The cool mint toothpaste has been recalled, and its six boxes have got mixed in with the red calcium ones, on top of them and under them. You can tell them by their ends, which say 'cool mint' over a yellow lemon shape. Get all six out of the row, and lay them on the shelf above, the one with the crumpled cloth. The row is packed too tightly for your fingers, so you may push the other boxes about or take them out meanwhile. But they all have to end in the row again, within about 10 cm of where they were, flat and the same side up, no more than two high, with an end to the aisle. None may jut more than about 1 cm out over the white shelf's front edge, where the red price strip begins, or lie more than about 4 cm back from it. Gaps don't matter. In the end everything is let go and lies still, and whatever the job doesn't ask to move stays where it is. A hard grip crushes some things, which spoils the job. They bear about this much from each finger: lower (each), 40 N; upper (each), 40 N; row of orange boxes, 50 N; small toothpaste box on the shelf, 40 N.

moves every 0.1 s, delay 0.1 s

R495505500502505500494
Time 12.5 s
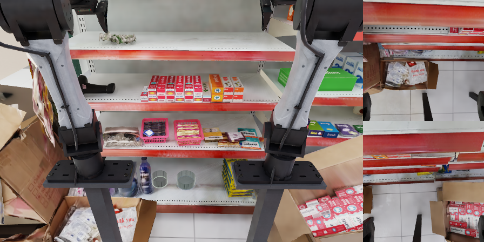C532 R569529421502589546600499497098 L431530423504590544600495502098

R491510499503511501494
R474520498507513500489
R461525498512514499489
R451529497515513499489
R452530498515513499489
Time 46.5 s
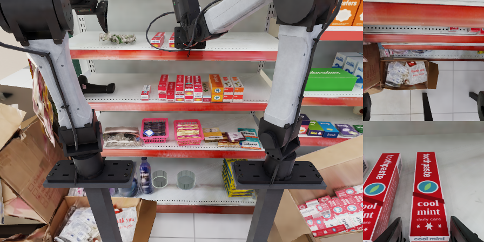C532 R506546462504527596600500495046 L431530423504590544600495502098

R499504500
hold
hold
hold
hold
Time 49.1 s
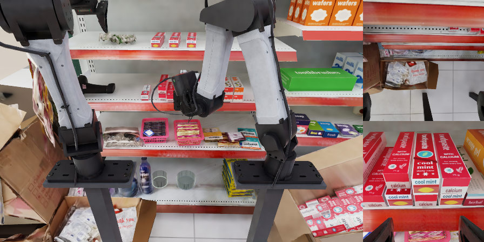C532 R505593444501529596600499499062 L431530423504590544600495502098

R498500510500499499500
R495501520500497499500
R495499533
R493495540501498501500
R495494534501499501500
R496495524501500501500
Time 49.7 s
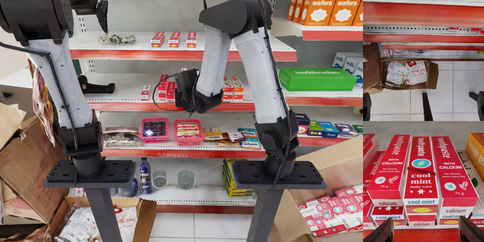C532 R506594453502529596600498498062 L431530423504590544600495502098

R496497513501500501494
R495498508500499501494
R495497505500499501489
R495496505501499501489
R495495505501499501489
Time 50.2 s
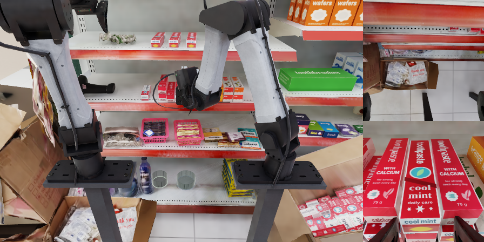C532 R506594457503529596600498498050 L431530423504590544600495502098

R495495505501499501489
R496496504501499501489
R497498502500500501489
R499499501500500501489
R500499501500500500489
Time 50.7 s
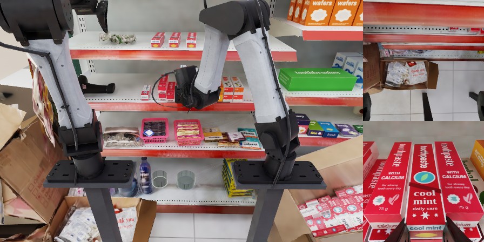C532 R505593458502529596600498499032 L431530423504590544600495502098

R500499500500500500489
R500499500500500501489
R503495493502502501494
R505490487504504501494
R508475468503506502494
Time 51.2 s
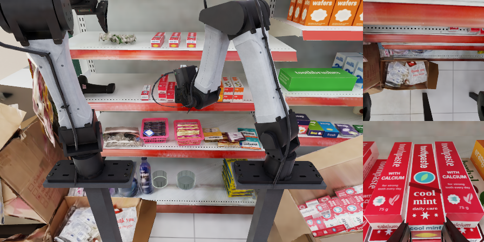C532 R505593458502528596600498498030 L431530423504590544600495502098

R511461452502508503504
R510448437504509506500
R511441432508511510500
R512447426509511512500
R515454424509510513500
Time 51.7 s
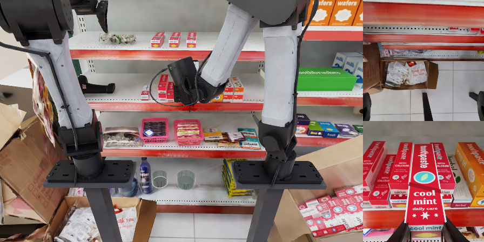C532 R505581436504531595600496498030 L431530423504590544600495502098

R521459432508507511500
R525460440507504509500
R531449459506502505500
R532439474504499502500
R527427495505499504500
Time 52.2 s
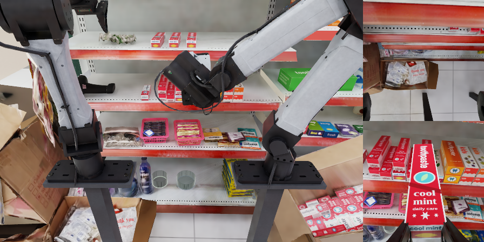C532 R513569409502534594599489502030 L431530423504590544600495502098

R521424506506499505500
R518442510505501504500
R516460509504503503500
R509478505503502502500
R505487502
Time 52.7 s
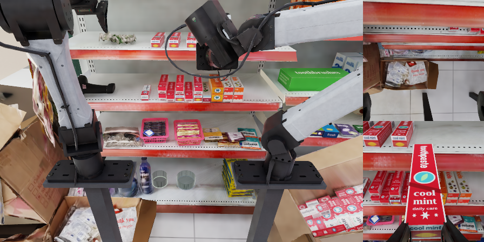C532 R521546411501529596600498500030 L431530423504590544600495502098

R504491500
R504491500
R504491500502502502500
R503492500502502501500
R503494501
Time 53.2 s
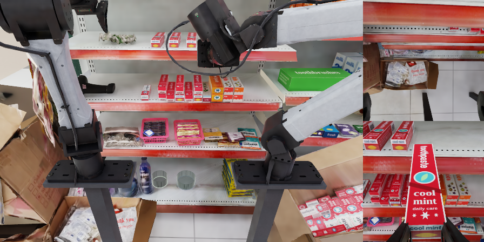C532 R521544411500529596600498501030 L431530423504590544600495502098

R503497500
R503498500
R502498500
hold
hold
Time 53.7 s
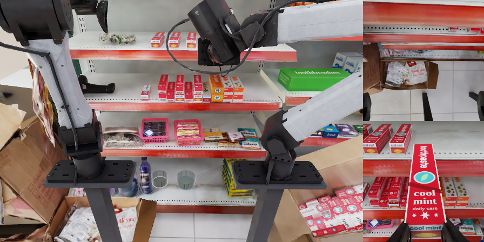C532 R522543411501528596600498499030 L431530423504590544600495502098

hold
hold
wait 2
R490505507497491496500
R480510514494483491500
R477512533494481490500
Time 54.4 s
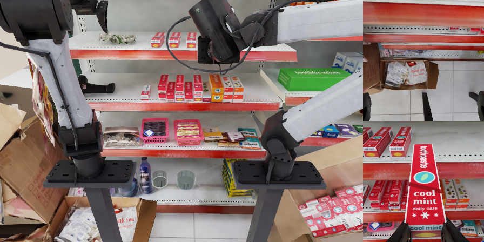C532 R521542413500527596600500500030 L431530423504590544600495502098

R476515549494481491500
R483516562495487493500
R486517568495489495500
R490509570497493499500
R494501570500495501500
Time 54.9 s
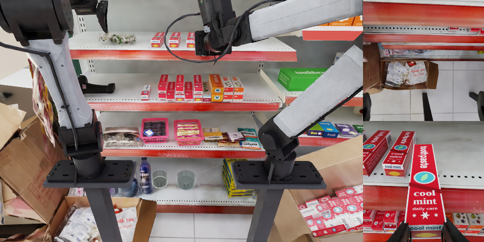C532 R521544441499530595600497502030 L431530423504590544600495502098

R496502561500497501500
R499506553500499500500
R499510534500499500500
R499512520500499500500
R497510508
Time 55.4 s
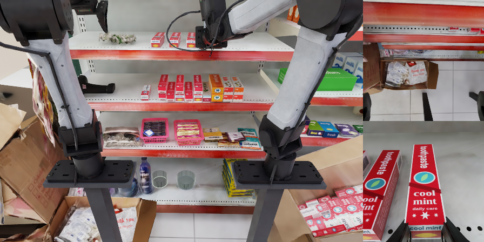C532 R523545460504529596600499496030 L431530423504590544600495502098

R495507504500497500500
R495507502500496500500
R495509502499496500500
R496511501498496499500
R496513501498496499500
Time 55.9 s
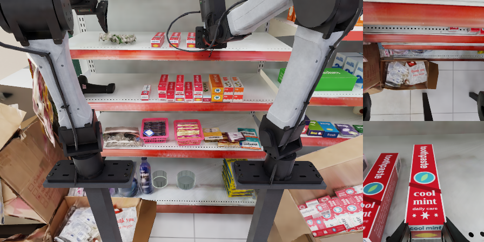C532 R523545462504527596600500495030 L431530423504590544600495502098

R495512501498496499517
R495513500497496499517
R495515500497496499510
R495514500497496499500
R496514500497497499500
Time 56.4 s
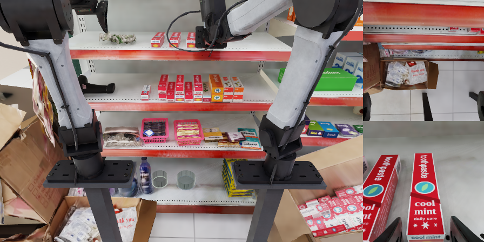C532 R523545462504526596600500495046 L431530423504590544600495502098

R497514499497497498500
R498510499498498499500
R500505499
hold
hold
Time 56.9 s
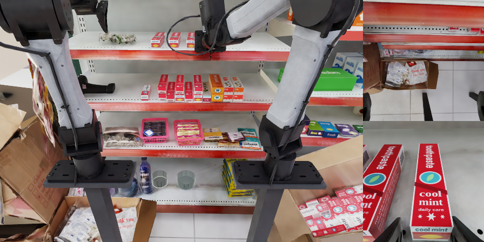C532 R522548462501529596600499499046 L431530423504590544600495502098

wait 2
R503498489500503501500
R506497479500505502500
R507494459498507503500
R504492443496508503500
R492506446499507504515
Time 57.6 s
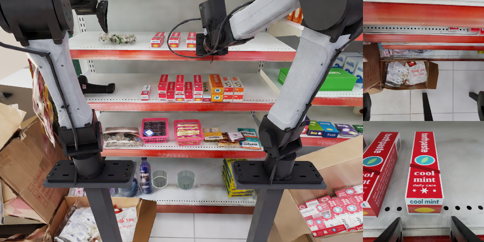C532 R523551453503534594600497498046 L431530423504590544600495502098

R482518458503507505515
R471542474503506503508
R465556485502506502500
R462569494500505498500
R463572497500503497500
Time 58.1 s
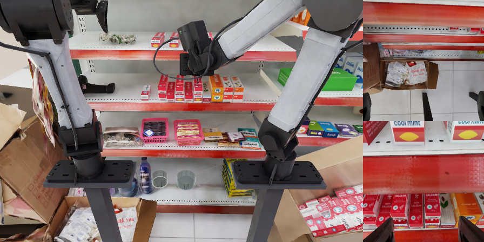C532 R509565440501533594600500499061 L431530423504590544600495502098

R469565504503502497500
R476561509505502496500
R487545510505502497500
R493530510504502498500
R495507508504502500500
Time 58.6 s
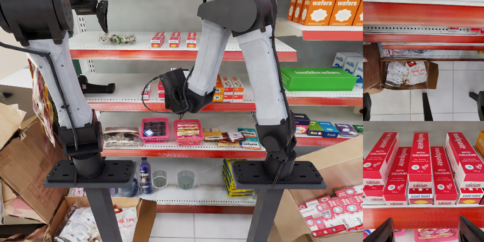C532 R497592443501530596600498500061 L431530423504590544600495502098

R496498506503502500500
R497494504503502500500
R497494504502503500500
R498495503502503500500
R498495503502503500500
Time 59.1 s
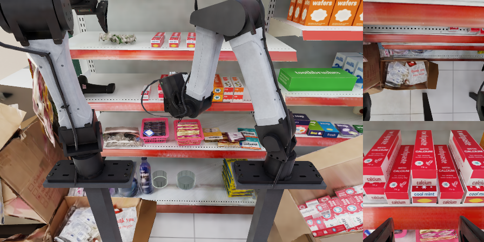C532 R496594444501528596600498500061 L431530423504590544600495502098

R500497502
R500498501
hold
hold
hold
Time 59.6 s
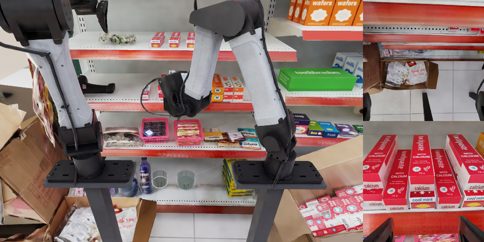C532 R496593445503526596600498497061 L431530423504590544600495502098

hold
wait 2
R496502511499497500500
R493503522499495499500
R494503536499495499500
R499502545499496499500
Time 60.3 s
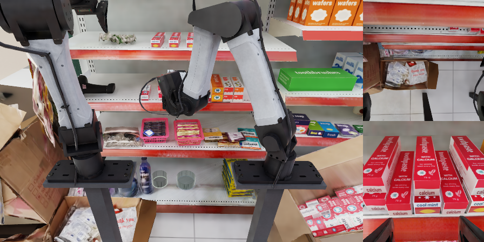C532 R495593450503526596600498498061 L431530423504590544600495502098

R501500537499498500500
R502500526499499500500
R500501513499499500494
R500502507499498500494
R501502504499498500489
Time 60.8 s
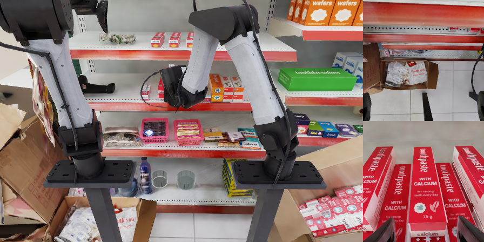C532 R495593460504526596600499496057 L431530423504590544600495502098

R501502503499498500489
R501502503499498500489
R501502503499498500489
R501502502500499500489
R500501501500499500489
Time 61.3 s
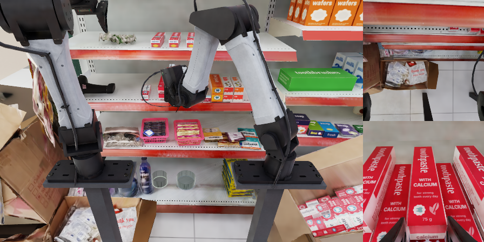C532 R496593461503527596600499497035 L431530423504590544600495502098

R499501500500499500489
R500500500500499500489
R500500500500500500489
R500500500500500500489
R501497493500501500494
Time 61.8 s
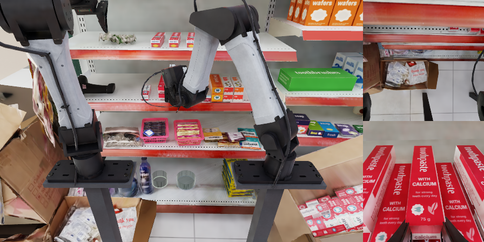C532 R496593461503527596600498498029 L431530423504590544600495502098

R502495485500501500494
R502489483500502501494
R503483482500502501504
R492483487
R482484492502502502500
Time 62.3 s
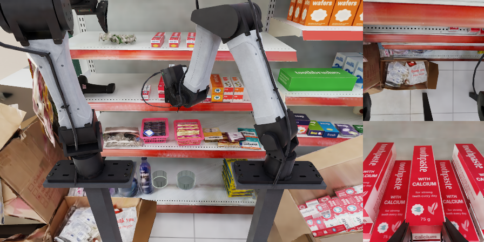C532 R496593458503528596600496498029 L431530423504590544600495502098

R477485495503501503500
R475487497503500503500
R486489499503502503500
R495493500502503503500
R500494499502504502500
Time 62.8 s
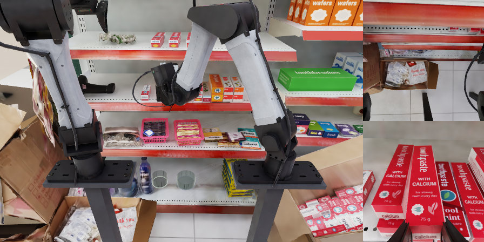C532 R488591456499528596600496502029 L431530423504590544600495502098

R500494500502504502500
R500494500502504502500
R500493500502504502500
R500494499502503502500
R500495499501502502500
R500496500
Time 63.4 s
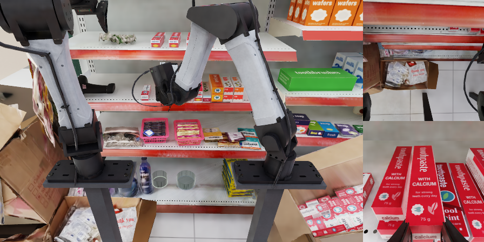C532 R488590456502527596600497499029 L431530423504590544600495502098

R500497500
R499496500
R499497500
R499497500
R499497500
R499497500
R499497500
R499497500
R499497500
R497501501
R496505501
R496509503
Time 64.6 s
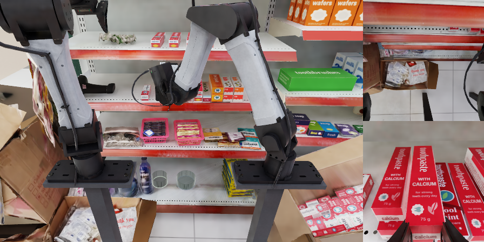C532 R488590456502527596600498498029 L431530423504590544600495502098

R497515505
R500518506
R503521506
R504517505
R502514504
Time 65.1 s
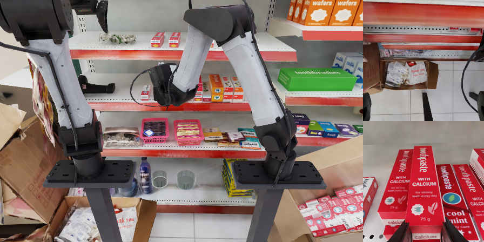C532 R486590458502526597600500498029 L431530423504590544600495502098

R503513503
R503513503
R503514503
R503514503
R503512502
R502507501
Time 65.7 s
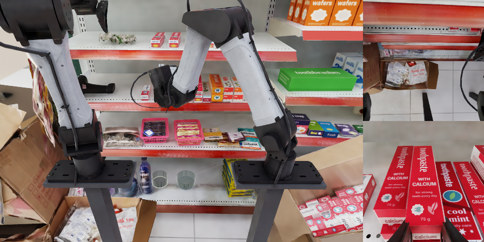C532 R487592458502526596600499498029 L431530423504590544600495502098

R500502500
hold
hold
hold
hold
R501501500501500499514
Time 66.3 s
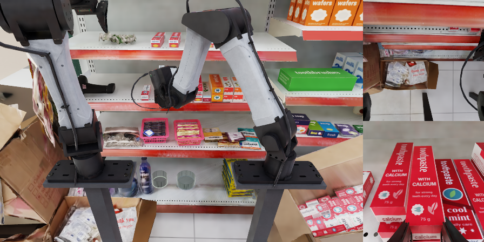C532 R487593459501527596600499499029 L431530423504590544600495502098

R501501500501500500511
R503502491500501500505
R505503481499503501500
R507504470498503502500
R507500462497502503500
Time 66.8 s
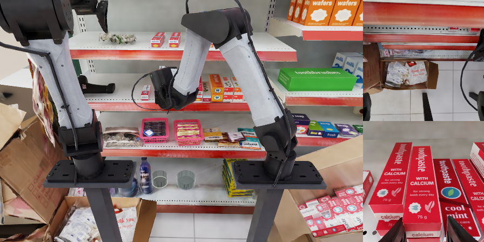C532 R487594457502527596600498499040 L431530423504590544600495502098

R514499465495501504523
R522498471494501505523
R524501482496502504511
R520504489499502503500
R510501495500501503500
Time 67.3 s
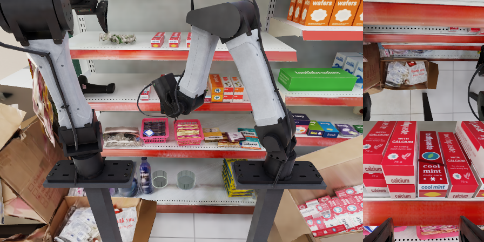C532 R494599445503535594600495499062 L431530423504590544600495502098

R507499497
R504498497
R504498497
R503498497
R503498497
R502497498
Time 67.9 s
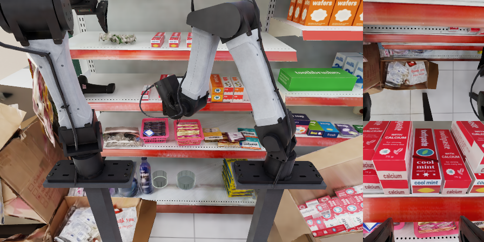C532 R496600444503535594600496498062 L431530423504590544600495502098

R501495499
R500495500
R500496501
hold
hold
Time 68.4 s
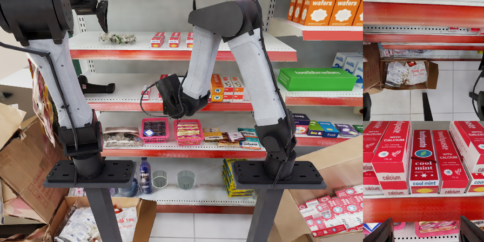C532 R496599444503535594600498498062 L431530423504590544600495502098

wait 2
R497504509499497499500
R495508518499495498500
R495508530499496499500
R494510538499497497500
R496511531499498497500
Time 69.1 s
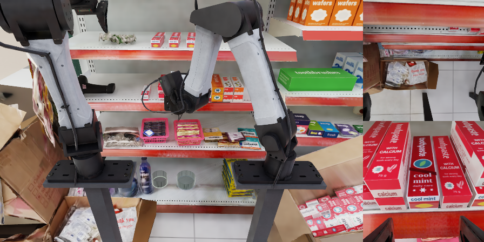C532 R496598451501534594600501498062 L431530423504590544600495502098

R498510522499499497500
R497511511499499496494
R496512507499499496494
R497512504498499496489
R498513503498499496489
